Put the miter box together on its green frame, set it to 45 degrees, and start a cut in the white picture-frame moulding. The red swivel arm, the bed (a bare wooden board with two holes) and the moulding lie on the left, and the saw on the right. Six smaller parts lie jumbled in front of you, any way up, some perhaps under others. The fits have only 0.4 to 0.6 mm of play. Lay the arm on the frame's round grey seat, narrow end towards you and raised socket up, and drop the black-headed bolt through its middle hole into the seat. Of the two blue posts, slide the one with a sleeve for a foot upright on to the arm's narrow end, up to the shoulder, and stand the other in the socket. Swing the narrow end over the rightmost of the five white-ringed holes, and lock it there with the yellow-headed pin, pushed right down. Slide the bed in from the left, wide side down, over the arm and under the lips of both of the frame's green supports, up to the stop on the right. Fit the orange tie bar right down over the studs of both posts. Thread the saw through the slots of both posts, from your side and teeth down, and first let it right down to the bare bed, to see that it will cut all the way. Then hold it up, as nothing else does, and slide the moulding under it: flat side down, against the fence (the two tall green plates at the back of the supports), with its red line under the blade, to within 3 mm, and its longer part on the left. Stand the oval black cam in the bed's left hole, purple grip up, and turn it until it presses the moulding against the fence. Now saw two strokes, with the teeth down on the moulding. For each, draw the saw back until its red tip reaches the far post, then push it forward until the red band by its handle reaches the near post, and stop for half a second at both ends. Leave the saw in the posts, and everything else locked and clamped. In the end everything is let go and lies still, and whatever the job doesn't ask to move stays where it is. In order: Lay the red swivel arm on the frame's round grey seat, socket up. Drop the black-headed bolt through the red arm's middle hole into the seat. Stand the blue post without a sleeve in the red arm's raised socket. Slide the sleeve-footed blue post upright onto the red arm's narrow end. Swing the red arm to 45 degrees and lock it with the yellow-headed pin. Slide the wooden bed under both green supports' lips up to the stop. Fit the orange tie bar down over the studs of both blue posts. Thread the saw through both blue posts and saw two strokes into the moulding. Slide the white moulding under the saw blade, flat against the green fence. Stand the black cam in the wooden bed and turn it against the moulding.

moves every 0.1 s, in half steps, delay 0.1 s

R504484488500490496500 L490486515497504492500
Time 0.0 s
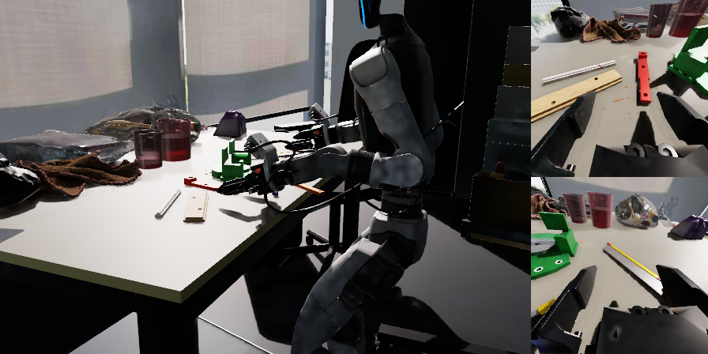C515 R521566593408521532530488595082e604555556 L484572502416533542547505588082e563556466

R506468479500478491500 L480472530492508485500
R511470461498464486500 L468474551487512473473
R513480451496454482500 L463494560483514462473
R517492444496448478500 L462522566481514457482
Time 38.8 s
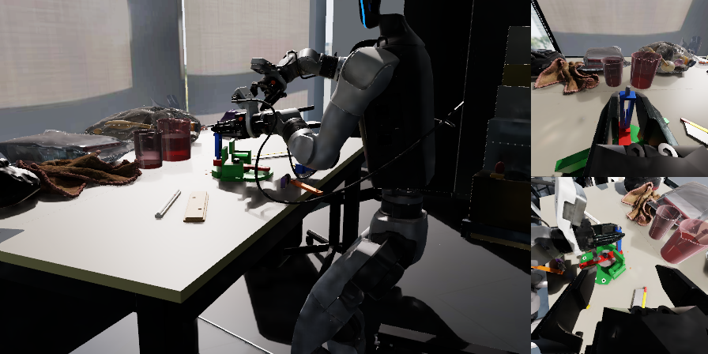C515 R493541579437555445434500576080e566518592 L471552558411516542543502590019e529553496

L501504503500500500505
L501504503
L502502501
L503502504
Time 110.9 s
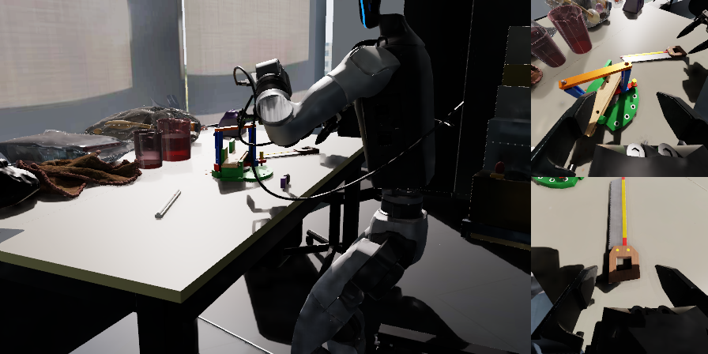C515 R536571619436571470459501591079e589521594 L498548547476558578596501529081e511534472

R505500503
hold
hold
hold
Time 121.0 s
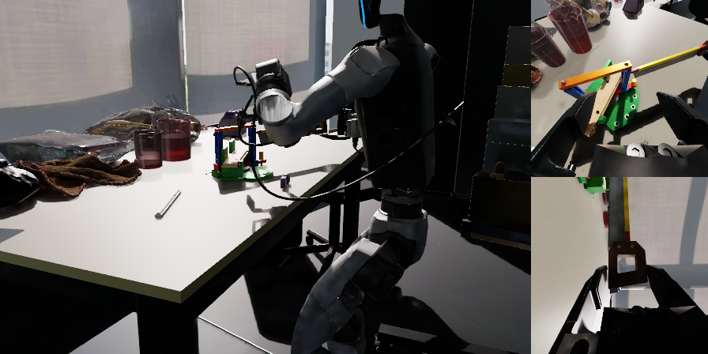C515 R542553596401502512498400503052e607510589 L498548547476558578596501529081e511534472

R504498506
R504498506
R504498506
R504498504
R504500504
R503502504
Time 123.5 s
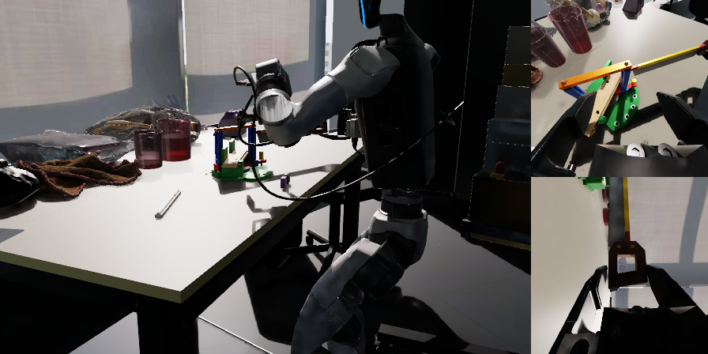C515 R542553596401502514498400502052e607510589 L498548547476558578596501529081e511534472

R495498497
R496498496
R496498496
R490498493
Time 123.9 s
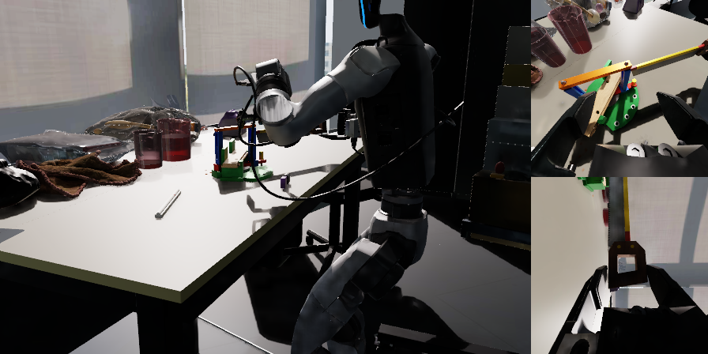C515 R542553596401502514498400502052e607510589 L498548547476558578596501529081e511534472

R487498491
R488498492
R493500492
R493500492
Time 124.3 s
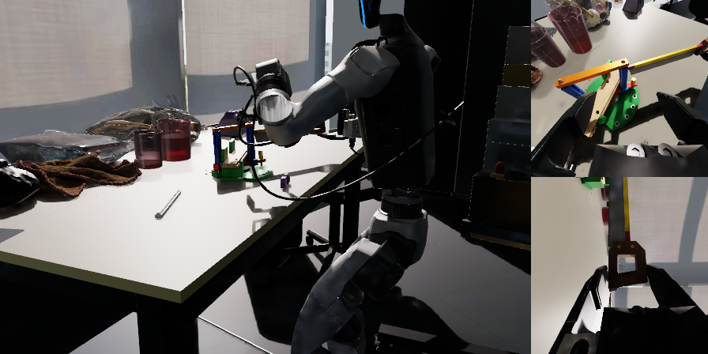C515 R541553596401501515499400501052e607511589 L498548547476558578596501529081e511534472

R493498492
R495498493
R496500491
R496500491
R496498491
R495498493
R495498493
R495500493
R495500493
R495498493
R504500500
R513500506
R514498507498500499490
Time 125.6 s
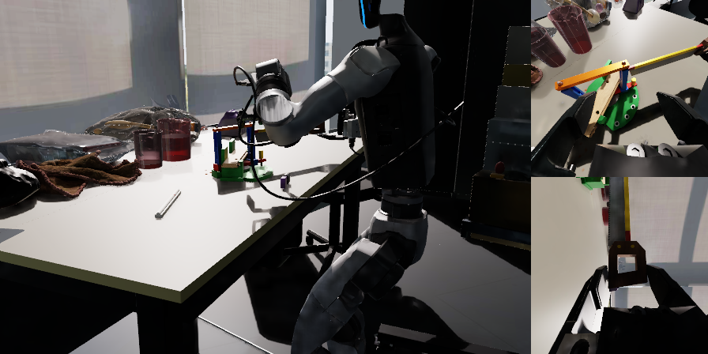C515 R541553596401502514498400503052e607511589 L498548547476558578596501529081e511534472

R511496510502504501490
R507496508
R505498507
R503498504
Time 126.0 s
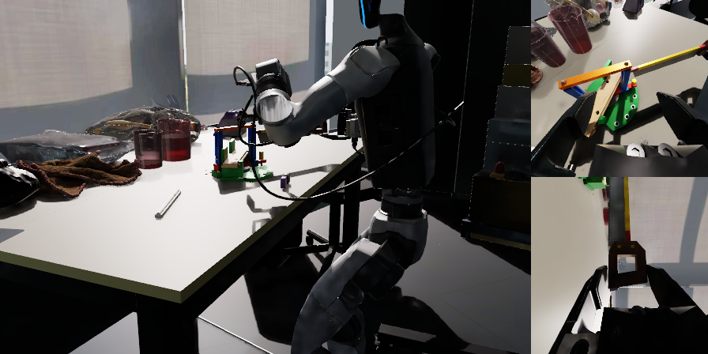C515 R542553596401502515498400502052e607510589 L498548547476558578596501529081e511534472

R502498505
R503498504
R503498504
R503498504
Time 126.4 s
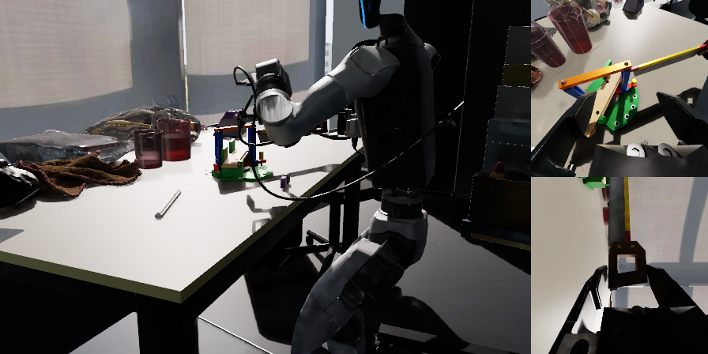C515 R542552597401502515499400502052e607510589 L498548547476558578596501529081e511534472

hold
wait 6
R498500499
hold
hold
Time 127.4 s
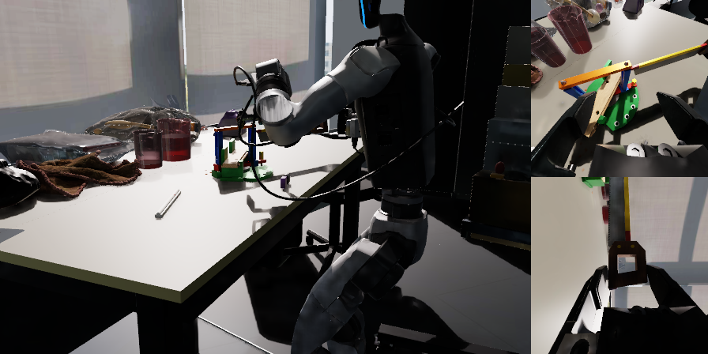C515 R542552597401502515499400501052e607510589 L498548547476558578596501529081e511534472

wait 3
R498502499
R496500498
hold
R497500496
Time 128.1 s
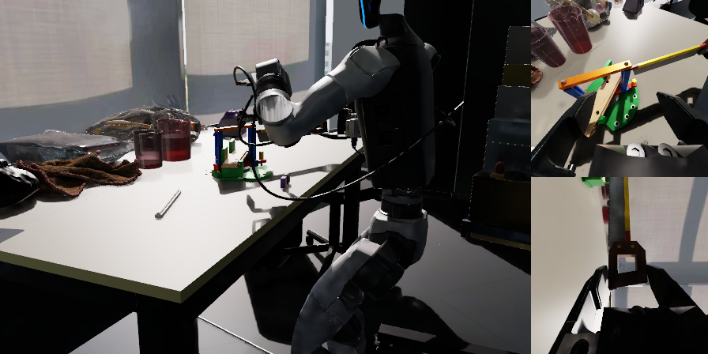C515 R542552597401502516498400502052e607510589 L498548547476558578596501529081e511534472

hold
R496500498
R496500496
R496500496
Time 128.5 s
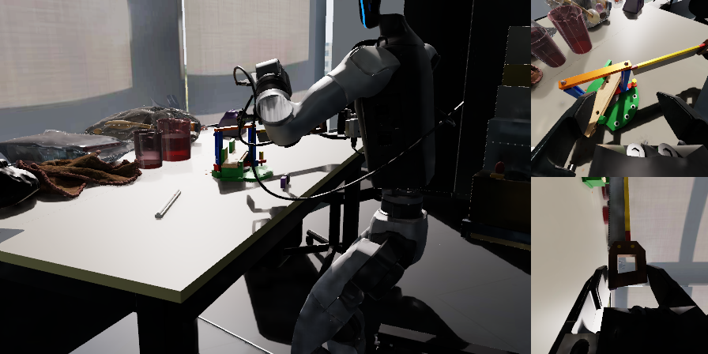C515 R542552596401502516498400502052e607510589 L498548547476558578596501529081e511534472

R494500495
R490500493
R487500489
R491498491
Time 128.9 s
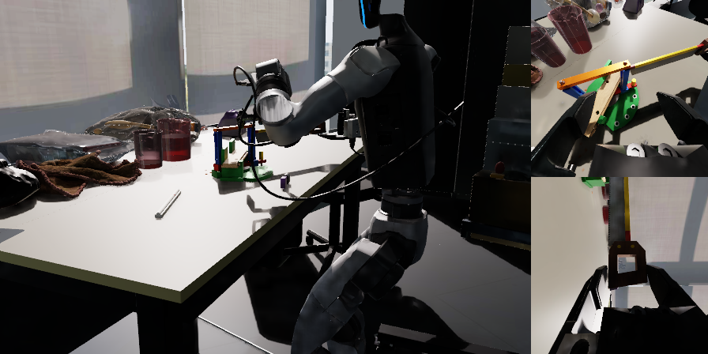C515 R541552596402501517499400501052e607511589 L498548547476558578596501529081e511534472

R494500490
R496500491
R496500491
R496500491
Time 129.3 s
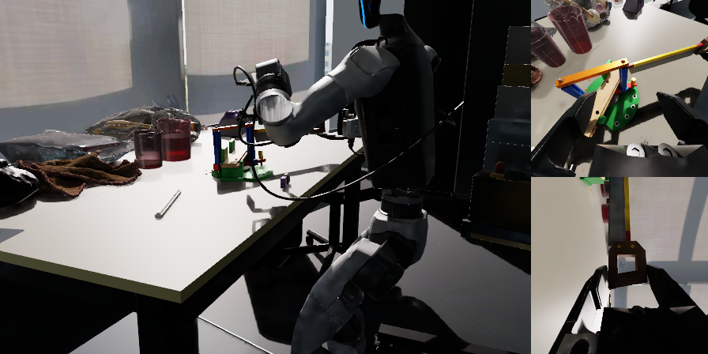C515 R540552596402501518499400501052e607511589 L498548547476558578596501529081e511534472

R496500491
R496500491
R496500491
R496500491
R496500491
R496500491
R495500493
R496500494
R497500492
R497500492
R496500494
R504500500
R514500507
R516500508499498497490
R511498510502502501490
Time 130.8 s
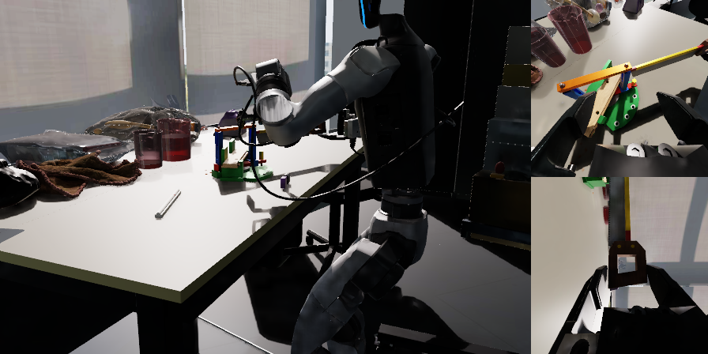C515 R542553596401503515497400502052e607510589 L498548547476558578596501529081e511534472

R505498507
R505498507
R504498506
R504500506
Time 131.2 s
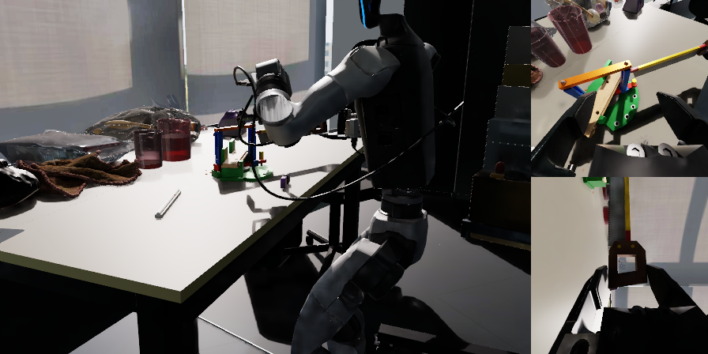C515 R542553596401503516498400501052e607510589 L498548547476558578596501529081e511534472

R504500506
R504500504
hold
hold
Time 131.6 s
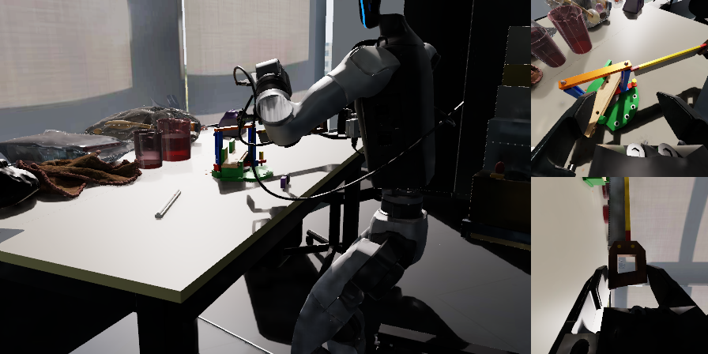C515 R542552597401502516498400501052e607510589 L498548547476558578596501529081e511534472

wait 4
R498500499
hold
hold
hold
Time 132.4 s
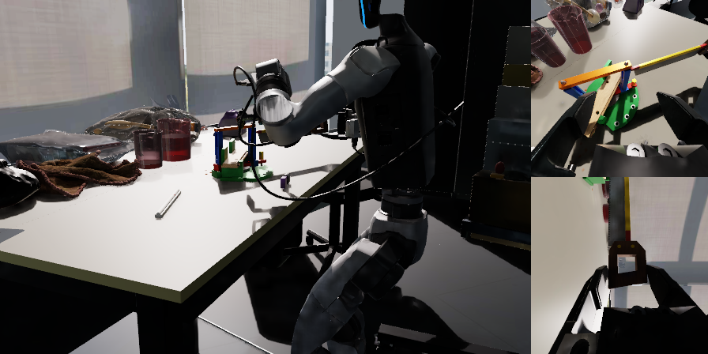C515 R543553597401502517498400501052e607510589 L498548547476558578596501529081e511534472

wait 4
R498498499
R496498498
R496498498
R496498498
hold
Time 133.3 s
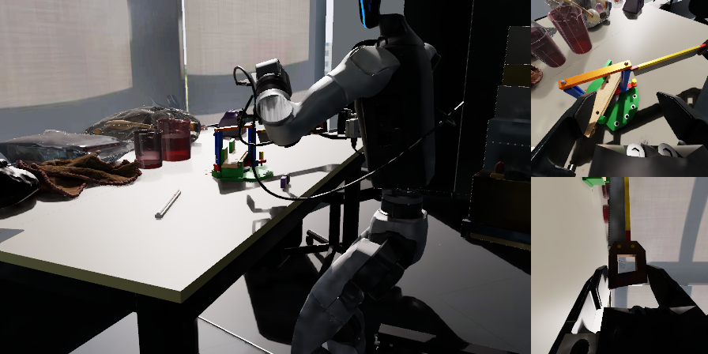C515 R542552596401502517498400501052e607510589 L498548547476558578596501529081e511534472

R496498498
R496498498
R496498498
R495498497
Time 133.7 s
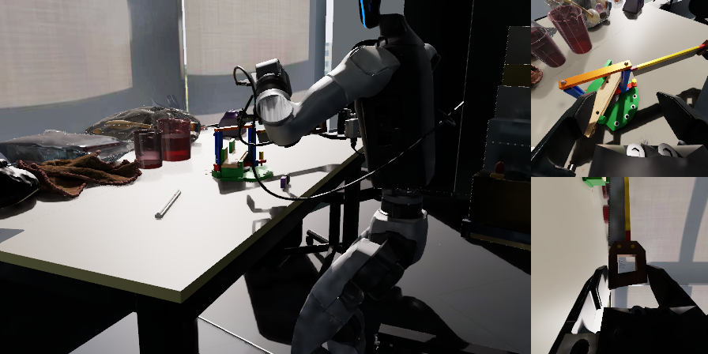C515 R542552596401503517498400501052e607510589 L498548547476558578596501529081e511534472

R493498496
R490498493
R487498491
R490498493
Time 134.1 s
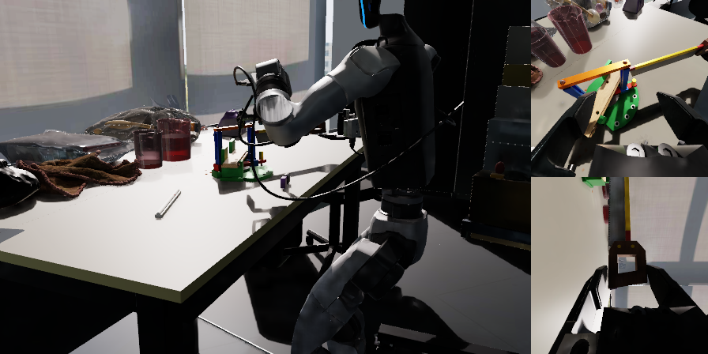C515 R540553595402503518498400502052e607511589 L498548547476558578596501529081e511534472

R496498496
R497498496
R499498497
R499496497
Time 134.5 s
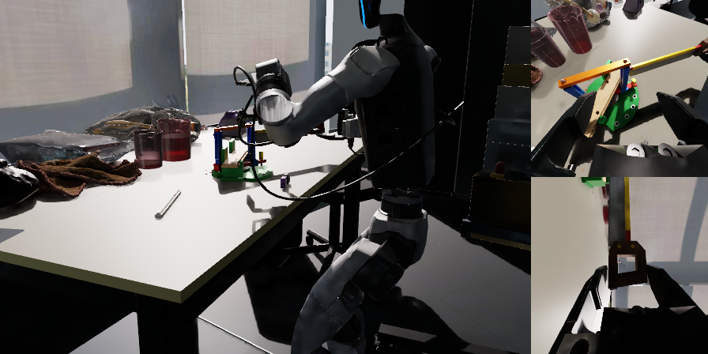C515 R540553595402503518498400502052e607511589 L498548547476558578596501529081e511534472

R498496499
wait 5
R495500497
R488500492
R478500482
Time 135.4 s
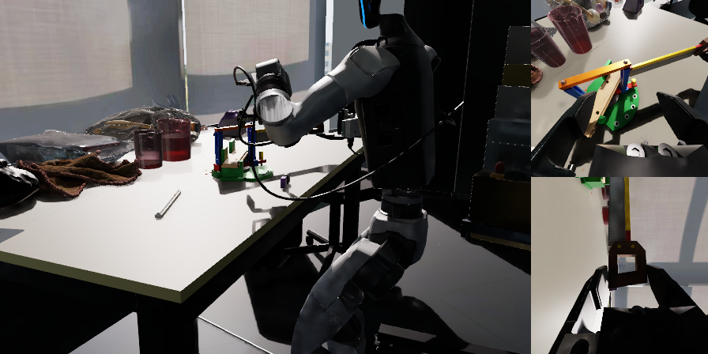C515 R539552595401502517498400501052e607512589 L498548547476558578596501529081e511534472

R470500476
R461500467
R455500455
R454500457
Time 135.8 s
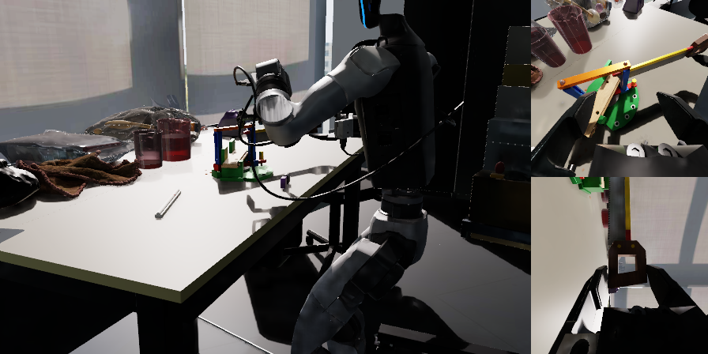C515 R532552590402502518498400501052e607518589 L498548547476558578596501529081e511534472

R456500458
R456500458
R456500458
R472500470
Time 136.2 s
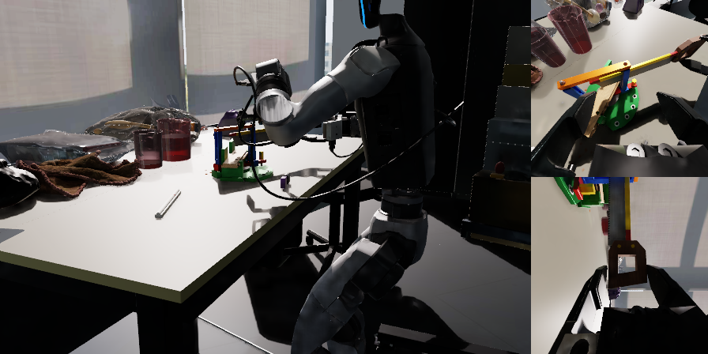C515 R524552584402502517498400501052e605526588 L498548547476558578596501529081e511534472

R488498483
R497498492
R497498492
R497496492
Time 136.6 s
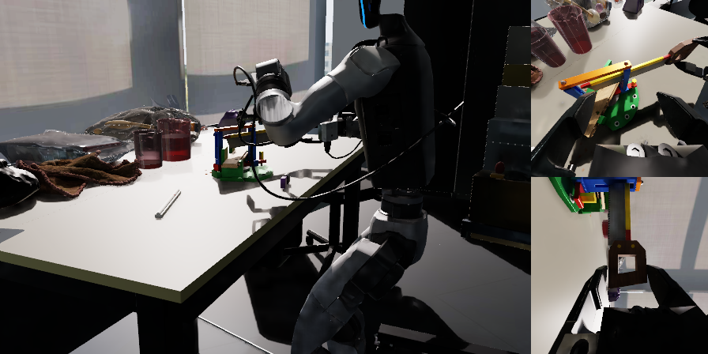C515 R523553582402503517497400500052e604529588 L498548547476558578596501529081e511534472

R497496492
R499496493
R498496495
R498498495
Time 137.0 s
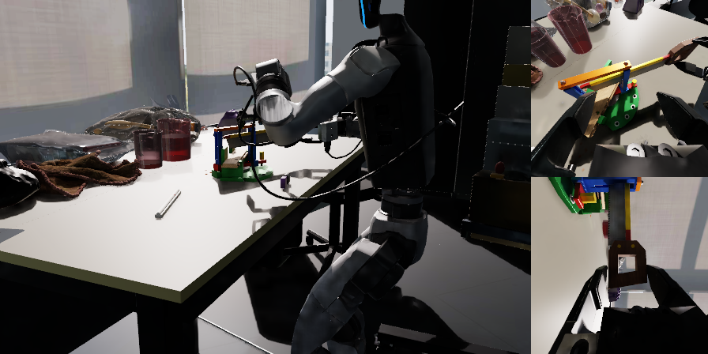C515 R523552582402503517497400501052e604530587 L498548547476558578596501529081e511534472

R498498495
R498498495
R499498497
R499498497
R499498497
hold
R499496493502504505490
R500494487504508506490
R501494489504508504490
R501496498
hold
